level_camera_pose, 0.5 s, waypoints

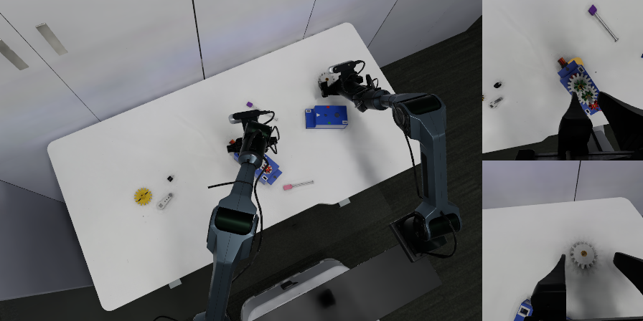R 347 1177 618, -24 72 65, 93 -1 36, 85. L 54 1091 338, -3 99 13, 98 0 20, 38. Camera 1229, 2 96 27, 100 -2 0
R587794404476572565593499536085 L513773334497599513598500520038

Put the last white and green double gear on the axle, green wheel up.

R586794406475571566593499536085
